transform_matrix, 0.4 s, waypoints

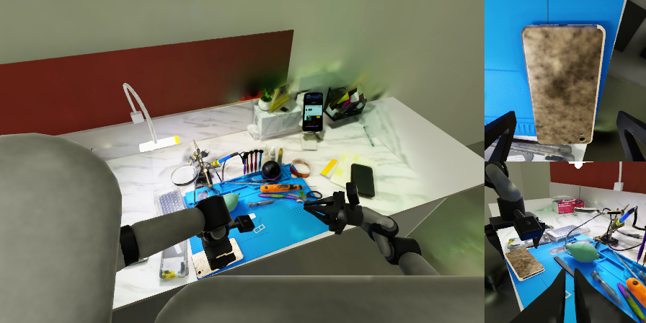R 433 -122 161, 22 98 -1, 98 -22 0, 7. L 354 133 53, 0 0 -100, -91 -42 0, 88. Base. Camera 63 59 721, 70 0 -72, 0 -100 0
right matrix: 0.001 0.976 0.217 0.433 0.005 -0.217 0.976 -0.122 1.000 0.000 -0.005 0.161; gripper: 0.007
left matrix: 0.417 -0.909 -0.001 0.354 -0.909 -0.417 -0.003 0.133 0.002 0.002 -1.000 0.053; gripper: 0.088
base: 0.000 0.000 0.000

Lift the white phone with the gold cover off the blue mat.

right matrix: 0.000 0.976 0.218 0.433 0.006 -0.218 0.976 -0.122 1.000 0.001 -0.006 0.161; gripper: 0.008
left matrix: 0.431 -0.902 0.002 0.353 -0.902 -0.431 0.007 0.138 -0.005 -0.005 -1.000 0.036
